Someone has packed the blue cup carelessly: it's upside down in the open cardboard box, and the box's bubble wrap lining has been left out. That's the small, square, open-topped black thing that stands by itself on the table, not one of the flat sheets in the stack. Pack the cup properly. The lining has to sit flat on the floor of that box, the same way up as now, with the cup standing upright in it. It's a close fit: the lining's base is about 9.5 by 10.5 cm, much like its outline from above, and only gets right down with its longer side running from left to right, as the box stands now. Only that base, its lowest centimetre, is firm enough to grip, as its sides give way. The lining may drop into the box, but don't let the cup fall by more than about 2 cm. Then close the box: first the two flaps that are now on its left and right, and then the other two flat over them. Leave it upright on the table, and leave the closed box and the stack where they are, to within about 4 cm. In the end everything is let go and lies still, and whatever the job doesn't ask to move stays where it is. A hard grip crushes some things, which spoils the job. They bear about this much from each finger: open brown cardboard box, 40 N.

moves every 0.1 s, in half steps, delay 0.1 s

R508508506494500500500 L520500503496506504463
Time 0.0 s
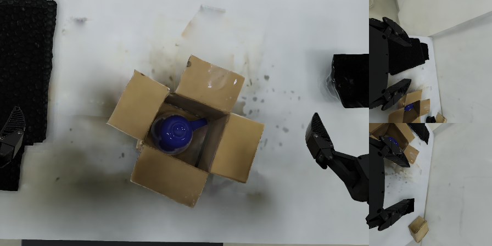C573 R614670286494557582600497509105e625601154 L476678288529561574594494468105e472603164

R517516509492500500500 L538502505490510507463
R529516522489500497500e542526532 L572498514486518511467e442504532
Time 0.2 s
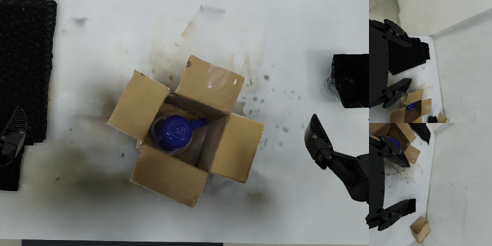C573 R615672285494559580600498509105e626602155 L478678287529564571594495466096e470603165

R536524523484502498500e552534544 L593498515481524515480e430518554
R549528533480500497500 L614494517480532517495
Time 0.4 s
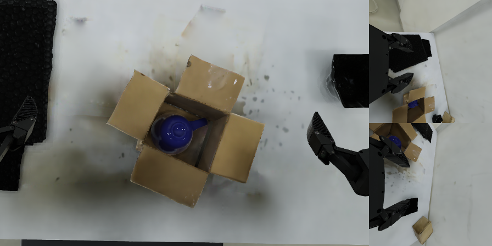C573 R618675287494564577600498509105e630605159 L485679288530571564592498461071e465604169

R558536536475500497500 L620494520479532518500
R563536545476502495500 L624492521477534520500
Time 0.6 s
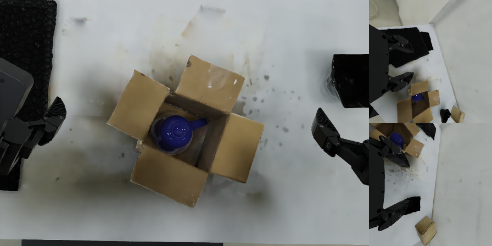C573 R622680289494571570600499509105e634610165 L496680289531578554587500451069e459609179

R564536546476502495500 L626492523479534518500
R563540545473502498500 L626496517483536517500
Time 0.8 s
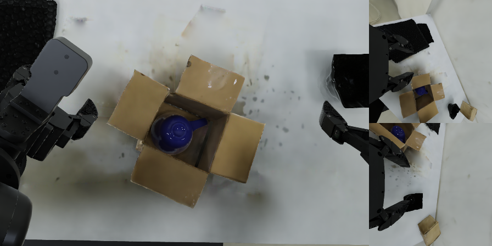C573 R627683291495576564600499509105e636615171 L505681289530584545583500444069e456616190

R542518534487502498500 L579494512490522513500
R542518534487502498500 L571500507486518517500e472486698
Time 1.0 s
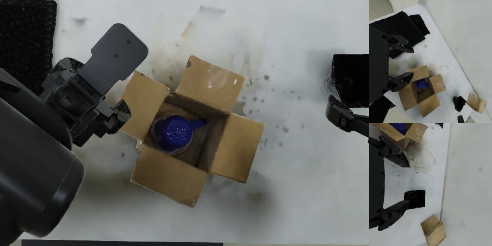C573 R632688294495583555600500509105e639620182 L518681290530589535575500434069e458624208

R548540526475500500500 L582510495477522528500e513484734
R560540542473500498500 L618510483468532536500e562484767
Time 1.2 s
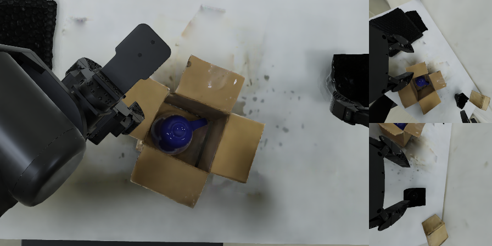C573 R637692297496587549600500508105e642623190 L525682290530590531572501430069e456624220

R553538540476502498500 L631512468465540545500e598472781
R549536536477502497500 L635514458463546553500e635456782
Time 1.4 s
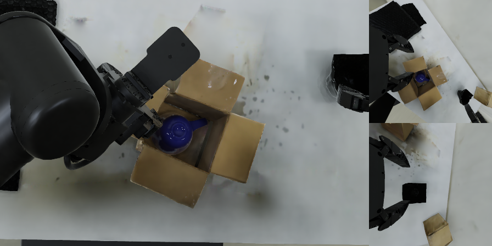C573 R643696300497591540600500508105e646624201 L533685287528593524568498427069e459625232

R536530529482500498500e537486581 L617516456467546558500e651442761
R532522524484500498500e535480567 L591522462472544563500e661430728
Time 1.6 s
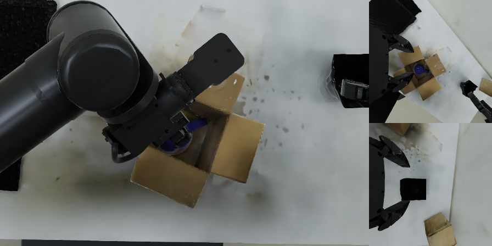C573 R647699302497594534600500507105e648624208 L543685284528595517563495423069e464625243

R528516514489500497500 L548522481482536556500e635428670
R514510511493500498500 L517520500495524541500e593440604
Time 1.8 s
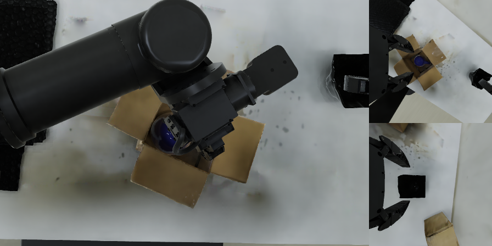C573 R651702305498596528600500507105e652622216 L556687277513599501551494414069e479620264

R504506504 L500512511503508517500
R503502503 L499504501
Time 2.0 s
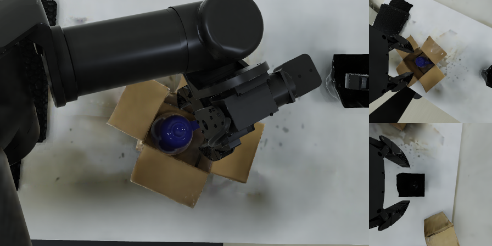C573 R652703306498596526600500507105e652622218 L557688278501600500546499411069e487615274

hold
hold
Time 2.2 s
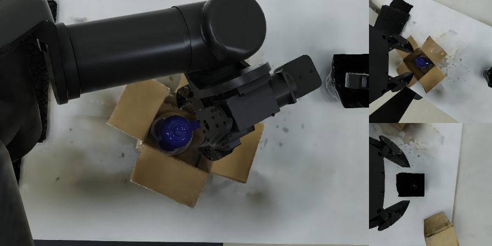C573 R652703306498597526600500507105e653622219 L557689278500600500546500411069e487614274

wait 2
R501520501 L503524500
R503540503 L504546501
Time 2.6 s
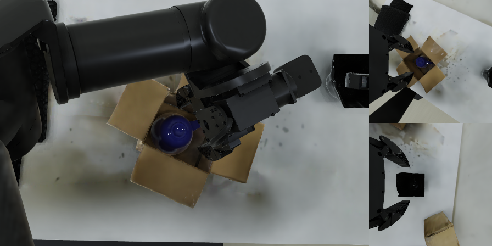C573 R652704306498597526600500507105e653622219 L557690278500600500545500411069e488615274

R501568499 L503576497e514512489
R503586500 L501594496e514510492
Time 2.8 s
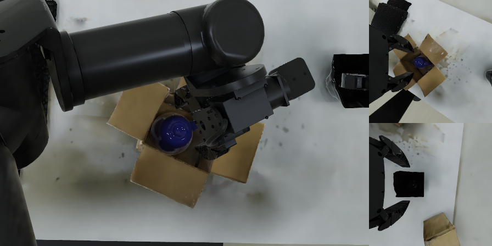C573 R652709307498596527600500507105e652622220 L557696278500600500546500411069e489616272

R500586494 L496584499
R496576493 L497570494
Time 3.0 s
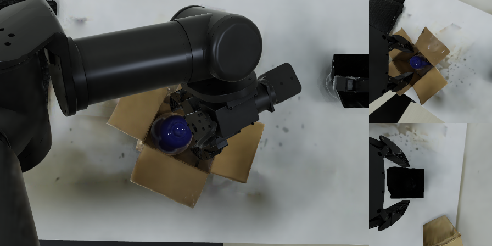C573 R653718307498596527600500507105e651622221 L557705279501600500546500411069e490617272

R497556497 L501556496
R497542497 L499548496e513492510
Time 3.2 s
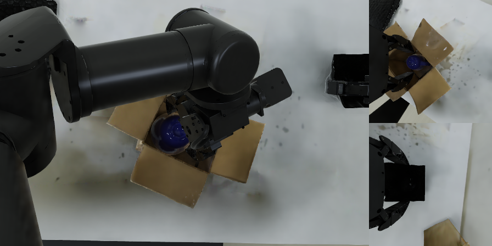C573 R653725307498597526600500507105e650623222 L558712279500600500546500411069e492618271

R497532500 L500540497e511490511
R496528499 L493534504
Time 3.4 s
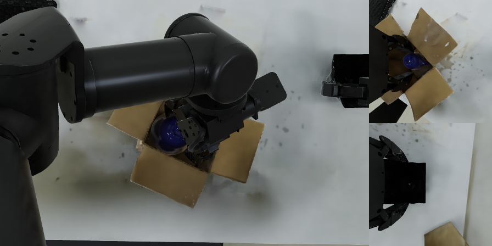C573 R653728307498597526600500507105e649624223 L558717278501600499546499411069e493617271

R496516499499500501473 L499518501501502501479
R497506500499502501473 L500506500500502500479
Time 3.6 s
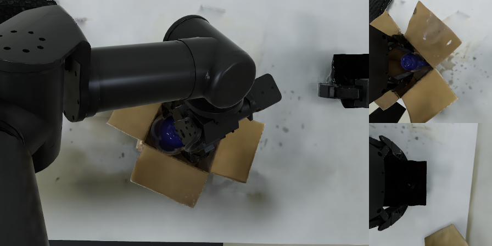C573 R653731306498597526600500507104e648624224 L557720278500600500546500411067e494617272

R499500504501500501476 L501500499500500500483
R499500501501500501484 L499500499500500500483
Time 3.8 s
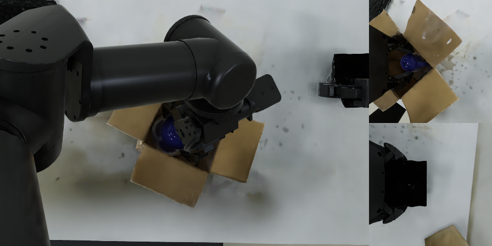C573 R653731307498597526600500507095e648624225 L557720278500600500545500411066e494617272

R500500497500500500484 L499502499500500500483
R500502497500500500484
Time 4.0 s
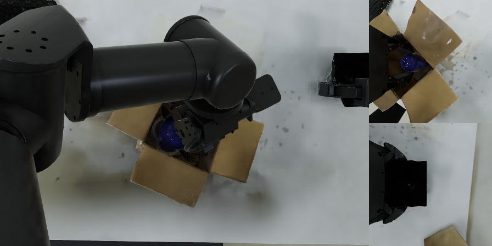C573 R653731307498597526600501507095e648624225 L557720278500600500545500411066e494617272

hold
hold
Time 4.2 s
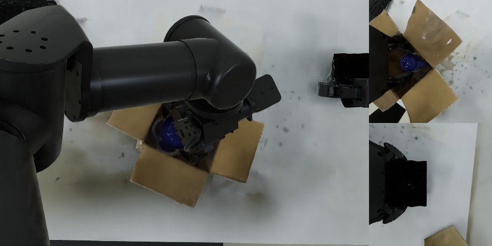C573 R653731307498597526600500507095e648624224 L557720278500600500545500411066e494617272

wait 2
R499480499 L503478497
R499460499 L504458493
R499434504 L509422497
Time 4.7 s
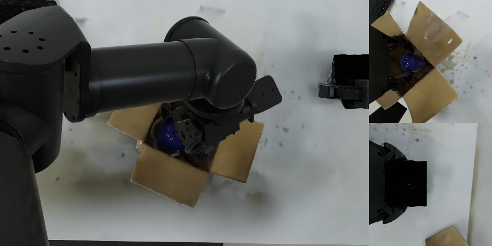C573 R652730306497597525600501507095e649624224 L557719278499600500545500411066e494617272

R491418503501496499490 L504400501
R465408495501484499490 L507380507
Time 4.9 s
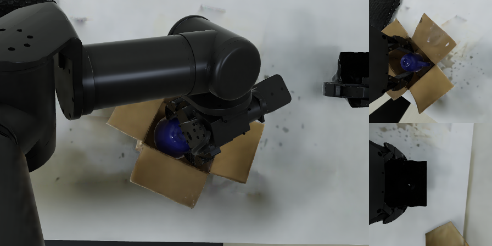C573 R651722305497597525600501508095e650623221 L557709276499600499545500411066e491616272

R442404489501474499490 L504370510e474446551
R427404485503470500490 L490386518493494484490e434436547
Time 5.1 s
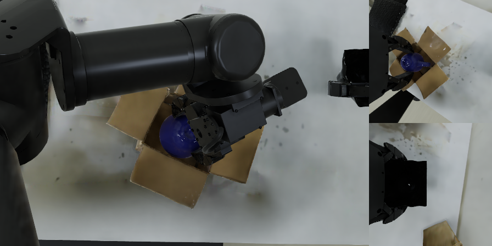C573 R647713304495597524599501514095e653622219 L558696276500600498546499411066e488614275

R427406485504470499490 L467406529488490473490
R418416482504468499490 L444432537475478460490
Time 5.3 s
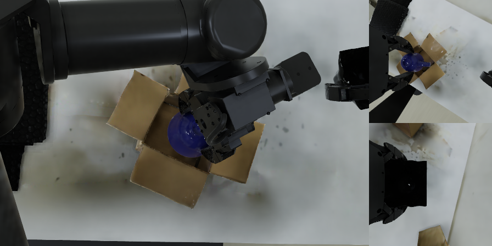C573 R639704302493597524597501525095e654620217 L556686277507600494548491413066e481608278

R410426479503464500490e528476514 L442446537467472446490
R399446473501460499490e535470527 L427458543464466443490e354474425
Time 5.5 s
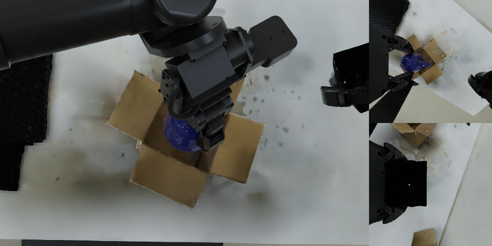C573 R633697300491597524595501533095e655620217 L553680279520597486550478416066e471606277

R403460475501460496490 L427456537460466439490e362452425
R390480470501458499490 L417450544457464433490e374442422
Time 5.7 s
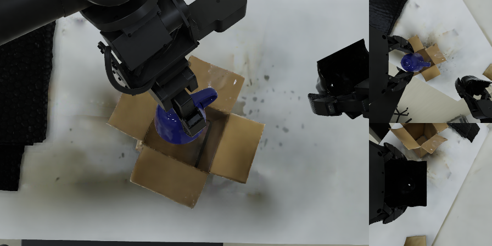C573 R620691296487597522588501548095e659616220 L546677282541588477553456428066e457604269

R390494470501456499490 L402444551451460424490e389446418
R382498465500456500490 L392440555449458419490e410458422
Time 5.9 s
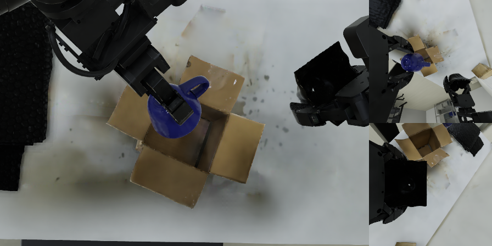C573 R609689293484597520580501561095e660615224 L542674285558577472550439438066e448601264

R383498466500456500490 L380438558447456414490e436472434
R383498469503456500490 L381440555449458419490e462490450
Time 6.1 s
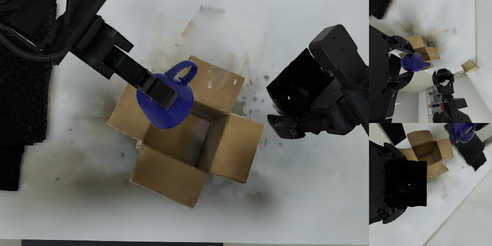C573 R597690289481597517569501572095e658615230 L536670288575559469542422453066e442598259

R384498467503456500490 L383448552453460426490e485506467
R383502466500460500490 L410464540465468444490e497512483
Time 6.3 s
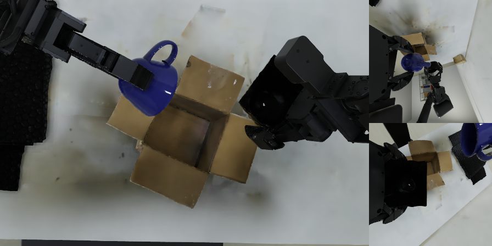C573 R585690285478597514558501582095e655616236 L528664292589534471526408470066e440598255

R386506469501462499490 L442486526478478469490
R406518475501474499490 L479498510490492490490
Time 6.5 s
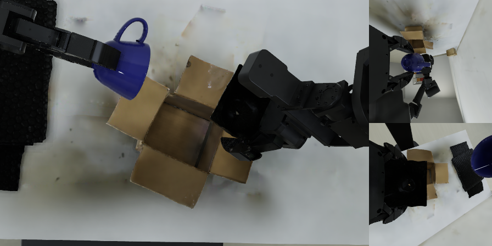C573 R573690282476597511546501589095e650617243 L519661296596515478512402482066e439599253

R422528478501486499490 L500496503
R449526485 L503494503
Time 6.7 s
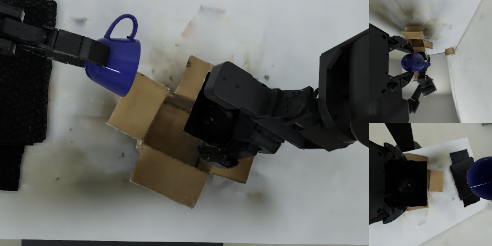C573 R564692279476597510539500592095e644619248 L518661296597513480510402485066e440599253

R465518487e481498521 L503494503
R486510497e498490518 L503494503
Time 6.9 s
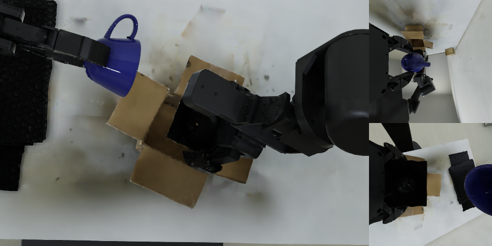C573 R559695277476597509538501593095e640620249 L518661296597513480510402485066e440599253

R501504504 L503494503
R501498504 L503496503
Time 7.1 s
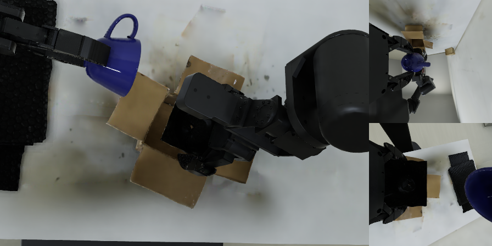C573 R558696277476597509538501593095e640619251 L518661297597512480510402485066e440599253

hold
hold
